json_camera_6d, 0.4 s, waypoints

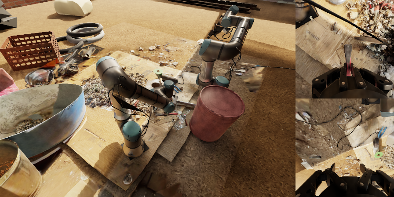R 614 -595 1539, -25 37 89, -83 39 -40, 88. L 144 128 1310, -1 74 68, -8 -68 73, 19. Camera 1042, 0 -73 -68
{"right": {"position": [0.614, -0.595, 1.539], "rotation": [0.496, 0.842, -0.212, -0.831, 0.388, -0.399], "gripper": 0.088}, "left": {"position": [0.144, 0.128, 1.310], "rotation": [-0.997, 0.044, -0.062, -0.075, -0.676, 0.733], "gripper": 0.019}}

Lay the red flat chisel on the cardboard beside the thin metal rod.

{"right": {"position": [0.614, -0.595, 1.539], "rotation": [0.496, 0.842, -0.212, -0.831, 0.388, -0.399], "gripper": 0.088}, "left": {"position": [0.146, 0.089, 1.274], "rotation": [-0.868, -0.343, 0.360, 0.497, -0.588, 0.638], "gripper": 0.000}}
